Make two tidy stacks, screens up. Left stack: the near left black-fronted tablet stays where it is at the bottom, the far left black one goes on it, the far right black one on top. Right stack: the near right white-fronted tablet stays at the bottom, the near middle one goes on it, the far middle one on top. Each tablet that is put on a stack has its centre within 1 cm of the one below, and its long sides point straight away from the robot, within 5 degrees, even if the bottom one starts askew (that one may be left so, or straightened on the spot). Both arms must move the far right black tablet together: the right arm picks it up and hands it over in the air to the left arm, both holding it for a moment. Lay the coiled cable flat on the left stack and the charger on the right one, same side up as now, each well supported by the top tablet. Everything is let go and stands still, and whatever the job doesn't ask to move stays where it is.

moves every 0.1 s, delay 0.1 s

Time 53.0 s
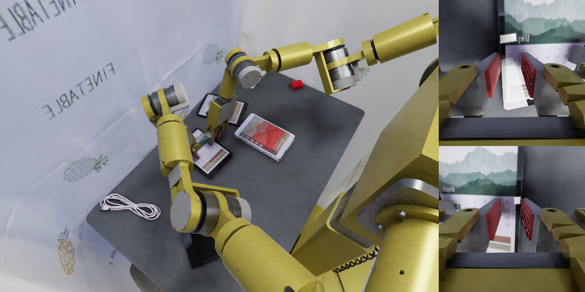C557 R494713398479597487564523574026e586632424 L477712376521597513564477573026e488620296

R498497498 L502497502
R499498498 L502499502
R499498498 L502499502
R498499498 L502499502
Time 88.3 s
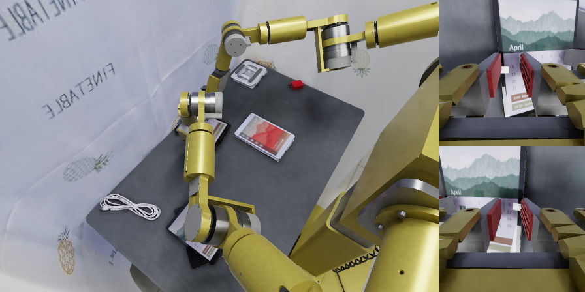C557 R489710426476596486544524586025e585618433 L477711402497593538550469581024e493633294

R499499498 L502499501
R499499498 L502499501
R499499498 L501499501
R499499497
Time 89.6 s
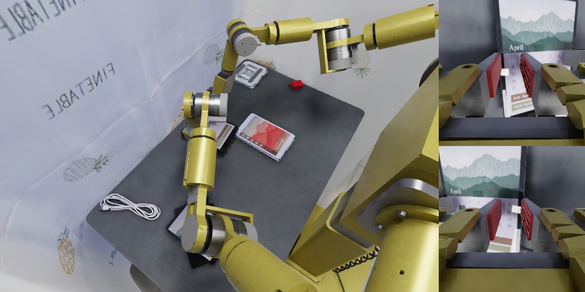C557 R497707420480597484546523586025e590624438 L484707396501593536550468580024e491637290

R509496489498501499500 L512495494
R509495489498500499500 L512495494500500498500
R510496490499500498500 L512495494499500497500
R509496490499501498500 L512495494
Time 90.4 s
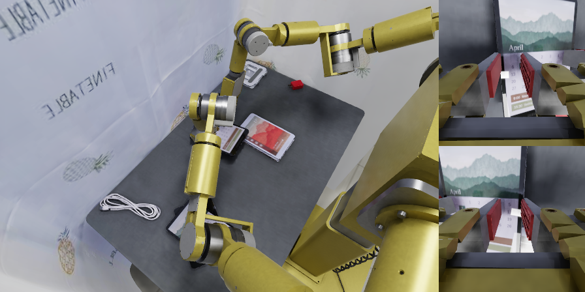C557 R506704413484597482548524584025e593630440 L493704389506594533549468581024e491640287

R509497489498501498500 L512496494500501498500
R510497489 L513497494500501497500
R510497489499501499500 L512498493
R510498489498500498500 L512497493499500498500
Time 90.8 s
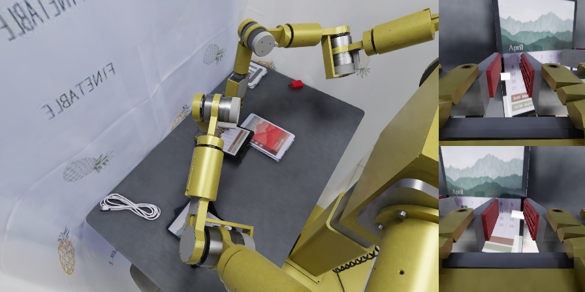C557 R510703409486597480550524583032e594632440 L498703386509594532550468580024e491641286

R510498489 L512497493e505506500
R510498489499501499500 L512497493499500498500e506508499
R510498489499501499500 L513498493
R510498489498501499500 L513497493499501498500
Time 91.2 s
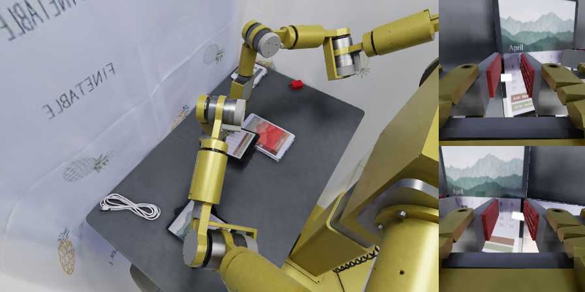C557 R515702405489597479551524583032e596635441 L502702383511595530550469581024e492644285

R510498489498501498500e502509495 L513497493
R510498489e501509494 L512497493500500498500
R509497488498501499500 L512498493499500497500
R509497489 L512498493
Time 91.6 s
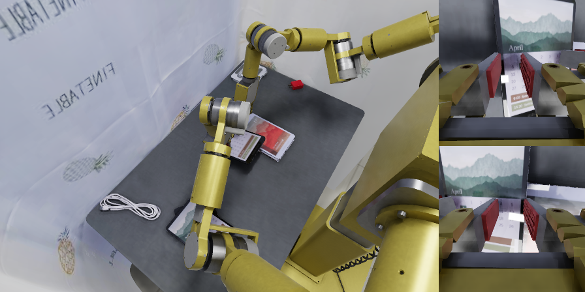C557 R520702401491597478552524582032e597638440 L506701379513595529549468581024e492645283

R510498489499501498500 L512497493500500498500
R510498489 L513498493499500498500
R509497489498501499500 L513498493499501498500
R510498489 L512497494
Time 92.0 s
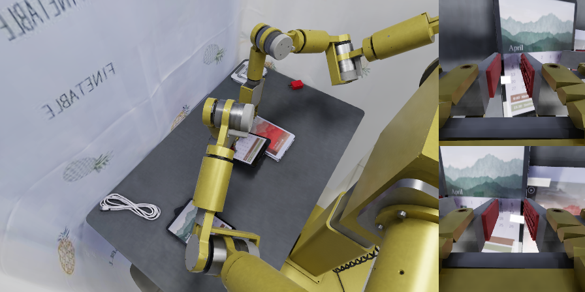C557 R524701398493597477553523581032e598639439 L511701376516595527549469581024e493647283

R510498489498501498500 L512497493500500498500
R510498488 L513498493499500497500
R509497489498501499500 L512498493
R510498489498501499504 L512497493499500498500
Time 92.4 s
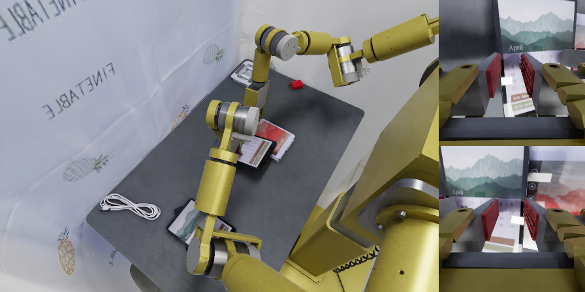C557 R529700394495597475554523581032e599641439 L516700372519595525549469581025e493648282

R510498489498501498500e502508493 L513497493
R510498488e501508493 L513497493499500498500e507507500
R510498488498501499500 L512498493
R510498490 L513498493499501498500
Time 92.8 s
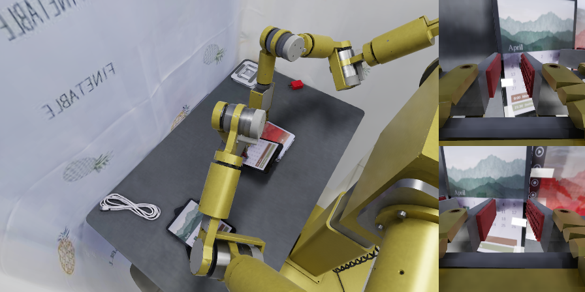C557 R533699390497596473556524580038e600644438 L521700369521595524549469582025e495650281

R510497490499501498500 L512497493
R510497489 L512497493500500498504
R510498489498501499500 L512498493499500497500
R510498489498501499500 L512498493
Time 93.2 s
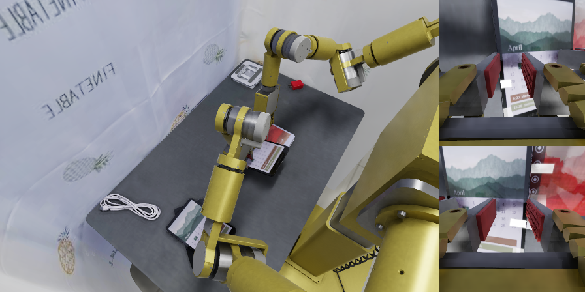C557 R538699386499596472557523579038e601646437 L525699365523595522549469581029e496652281

R510498490498501498500 L512497493499500498500
R510498490 L512498492
R510498489499500499500 L512498493499501498500
R510498489499501498500 L512498493
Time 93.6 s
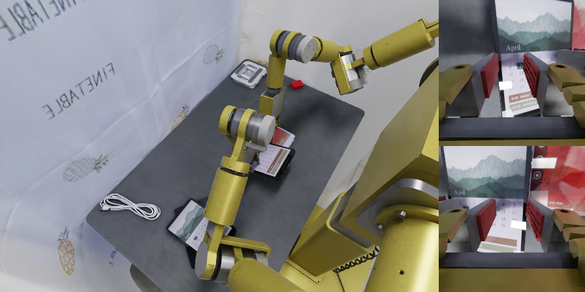C557 R542698382501596470558524578038e602648436 L530698362526594521548469582031e497654280

R510498490 L511498493500500498500
R510498490498501499500 L512498492499500498500
R510498489 L512498492
R511498489498501498500e502508492 L513497493499500498500
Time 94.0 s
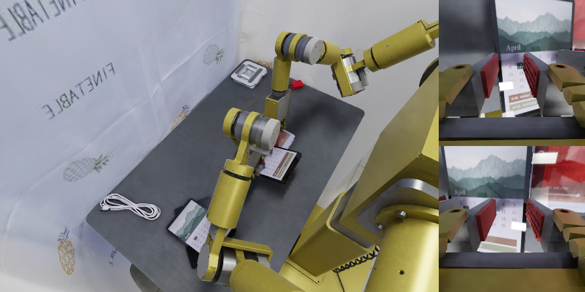C557 R547697379503595469559523577038e603650435 L534697358528594519548469582031e498655279

R511498490e502507492 L512498493
R510498489498501499500 L511498493499500498500
R510498489498501498500 L512498492
R510498489 L513498492499500498500
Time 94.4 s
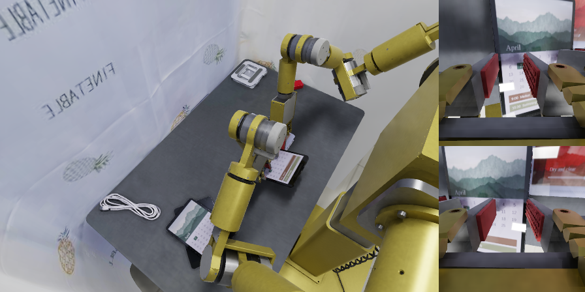C557 R552697375505594467560523576038e604653433 L539697355530594517548470582031e500656279

R510498490499500499500 L512498493499501498500
R510498490499500499500 L512497493499500498500
R510498489498501498500 L512497492499500498500
R510498489 L512498492
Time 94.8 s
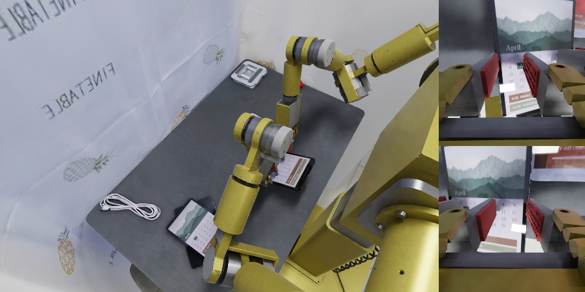C557 R557696371507594466561523576038e605654432 L544696351532594515548470582031e501658279

R510498490498501499500 L512498493499500498500
R510498490498501498504 L512498493
R510498489 L512498493499500498500
R510497489499501499500 L512498492499501497500
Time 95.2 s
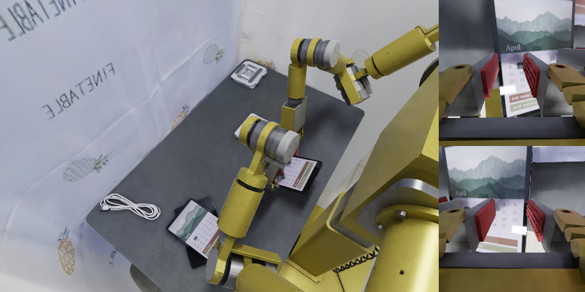C557 R561696368509593464562523575042e606656430 L549696348534593513548470583031e503659278

R510498490499501499500 L512498492
R510498490498501498500 L512498492499500498500
R511498490 L512498492
R510498490499500499500 L512497493499500498500
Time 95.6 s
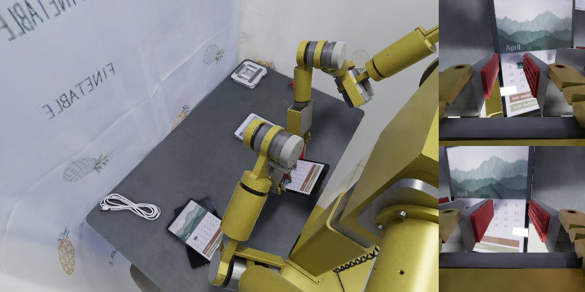C557 R566695364511592463563523574045e607658428 L553695344537592512548470583031e504661278

R511498490499500498500 L512497493
R511498490498501498500 L512498492499500498500
R510498490 L511498492
R509500490499501499500 L511500493499500498500
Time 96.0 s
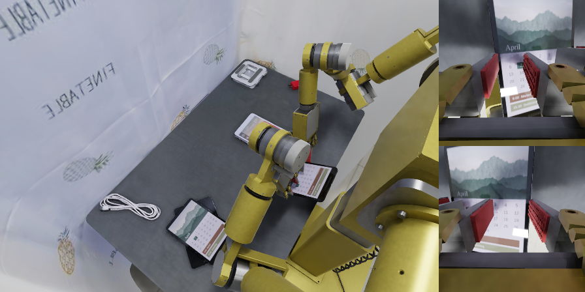C557 R570694360513591461563523574045e608660427 L558694340539591510548471583031e506662277

R510503491499501498500 L511503493e510507497
R508507493 L508507494e510509495
R505510494 L507510496499500499500
R503511496499500499500 L504511497
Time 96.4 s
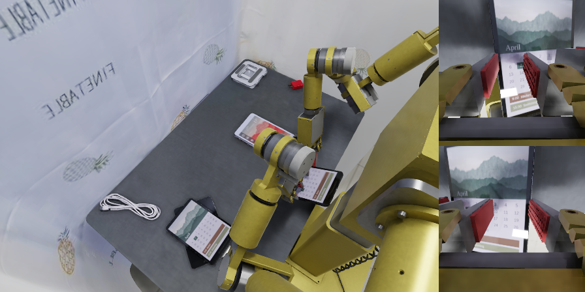C557 R574697357514591460564522573045e610662425 L562696338541591509548471583031e509665275

R502510498e509509493 L502511498
R501510499e509509492 L501510499
R500509498 L501509500
R500509499 L501509500e510508495
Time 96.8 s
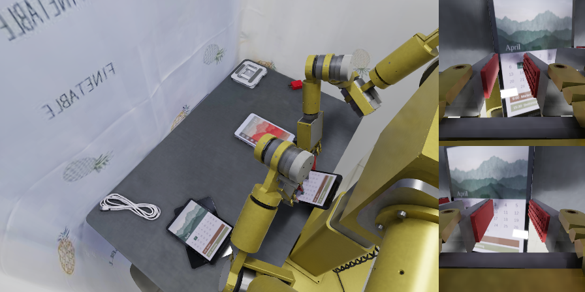C557 R575701357515590460564522573045e613665424 L563701337541591508547471583031e510667273

R500509499 L501509500e512509495
R500509499 L502509500
R500509499e507508492 L501509500
R500509499e508508491 L500509500
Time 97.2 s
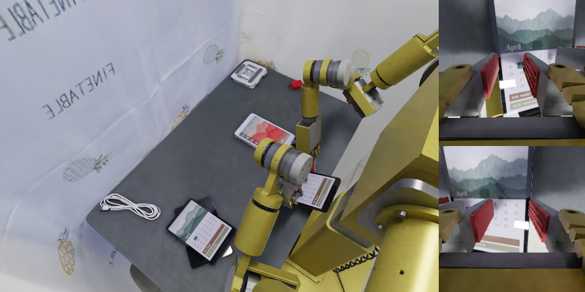C557 R575705357515590460564522574045e615667424 L563705337541591509547471583031e513670271

R500509498 L500509500
R500509499 L500509500e512507495
R500509500 L500509500e514508495
R500510501 L502509500
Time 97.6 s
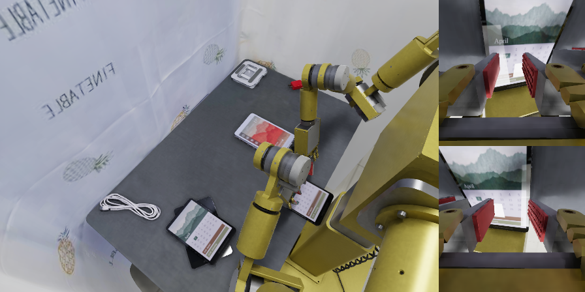C557 R574708355514590458565524573043e618669421 L563708337541591509547470583028e515671269

R501510500e508507492 L501510499
R501509501e508508490 L500509499
R501507500 L499507499
R502505502 L498505498500500499505e510505496
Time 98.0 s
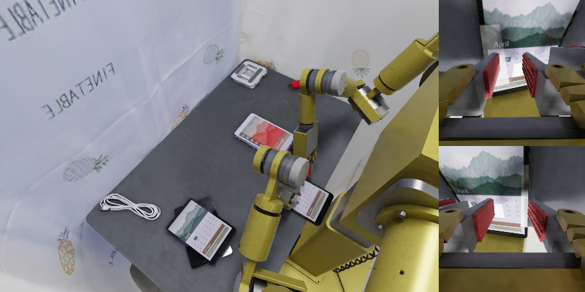C557 R574712356514590458564524573043e620671420 L563711338542590510547469583028e517673267

R503504503 L498504498500500499505e512506496
R503502504 L500502498500500500510
R504501505e507505496 L499500497500500500508
R503495505e503503494 L499495497500500500507
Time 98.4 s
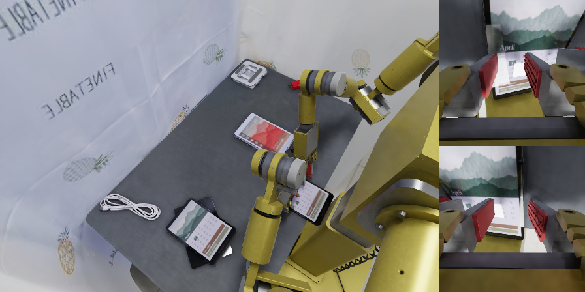C557 R575713357514590459565523573043e621672420 L562713337542590510547469583035e519674266

R502489502 L499489498
R500486501 L499486499
R500486501 L499486500
R500486501 L499486500e503498508
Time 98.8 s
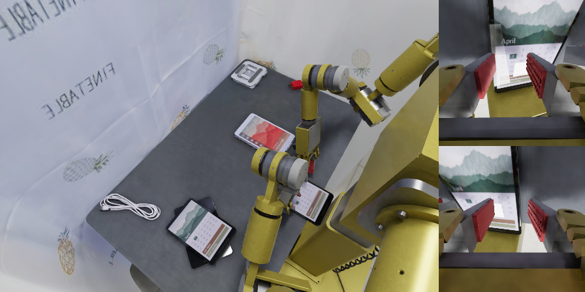C557 R577709358514590459565523573043e621672418 L562709335542590509547470583038e519674267

R500486500 L499486500
R500492500 L500492500
R500498500 L500498500
hold
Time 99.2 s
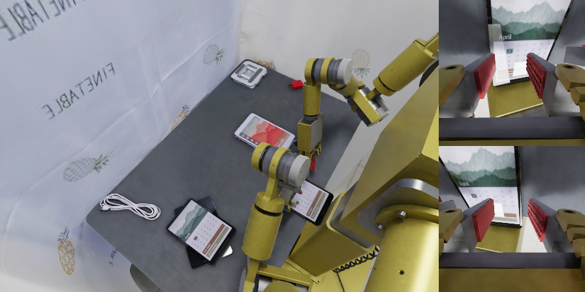C557 R577705358514590458565523573043e619671418 L562705335542590509547470583038e520673270

hold
L498500500e499500500
L493501499499502498500e496499499
L486501497499505495500e492497499
L480499497499506493500e488496498
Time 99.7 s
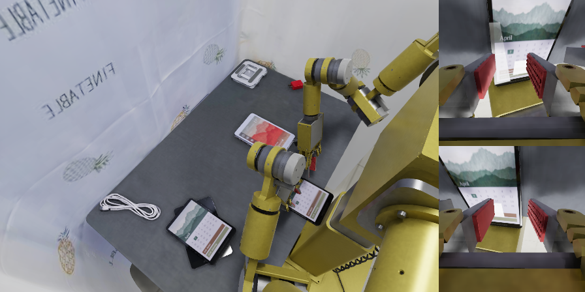C557 R577705358514590458565523573043e619671418 L560705335545589508548468582038e519672270

L477495498500507490500e485494499
L475488500503508487500e483492498
L473481502507507485500e482492497
L473473505511507482500e482491497
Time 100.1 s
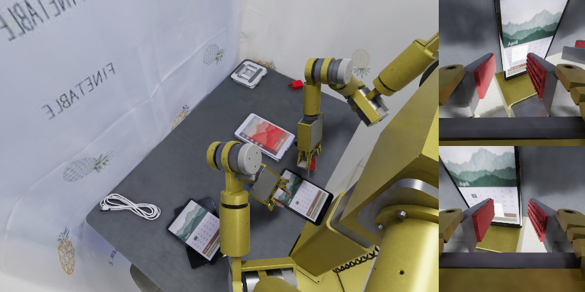C557 R577705358514590458565523573043e619671418 L551701334560580504552457574038e513670269

L473464507515506480500e483490498
L472457510519504480500e484490498
L471452511522502481500e485490498
L471449510523501483500e487491499
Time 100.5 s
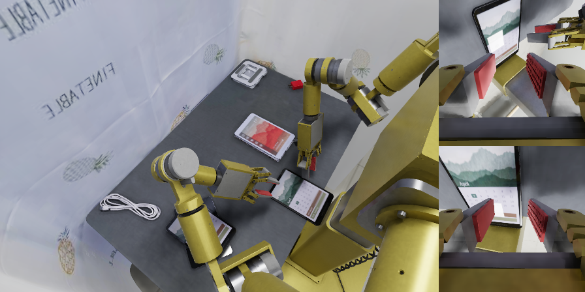C557 R577705358514590458565523573043e619671418 L540685338581557515541427554038e506666268

L473451509523500486500e489492499
L476457507521498489500e492494499
L481467504516498492500e495496499
L488480502510499495500e496497500
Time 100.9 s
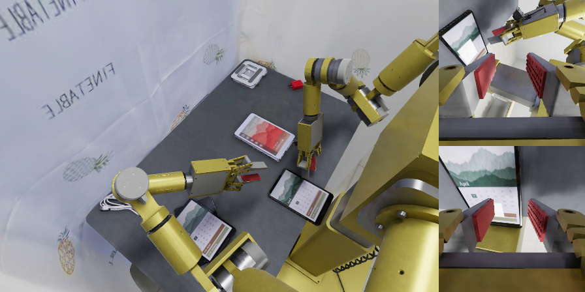C557 R577705358514590458565523573043e619671418 L529665341590533530525407527038e502663267

L495492501504500498500e498499500
hold
hold
hold
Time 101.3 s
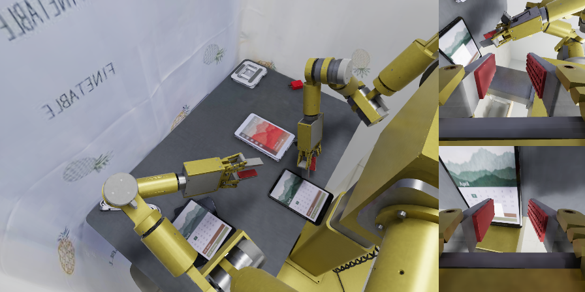C557 R577705358514590458565523573043e620671418 L527662341590528532522405522038e501662267

hold
R501500497498502499500e503502499
R506500488494507495500e510507497
R512499477488513490500e520512493
R516497467483519485500e530517488
R518494461480525479500e538519484
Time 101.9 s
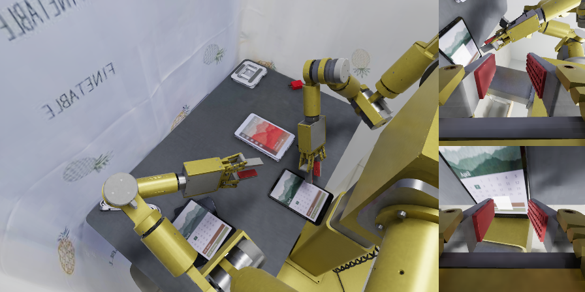C557 R580704351516582445577524559043e625674415 L527662341590528532522405522038e501662267

R517488460476529473500e546520480
R514483463474532469500e554518476
R508480469473535464500e560515473
R502480479472536461500e564510470
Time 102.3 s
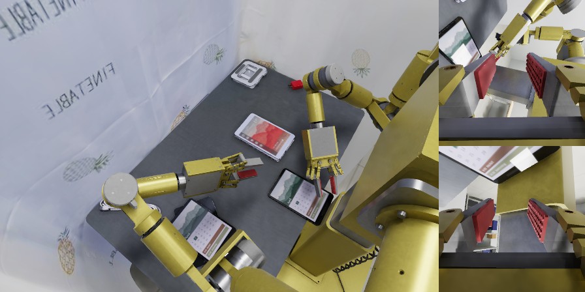C557 R586698335511549414599498512043e645681406 L527662341590528532522405522038e501662267

R498482493472535459500e565503468
R495487506472534457500e565497468
R493494518472533458500e563490469
R496502528473531460500e560485470
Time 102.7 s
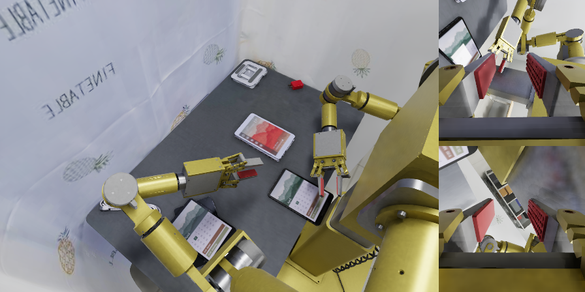C557 R583690333479510403574437477043e672682394 L527662341590528532522405522038e501662267

R500509535475528463500e555481472
R504514538478525466500e548479475
R508517537481522471500e540478479
R510516533484518478500e532480483
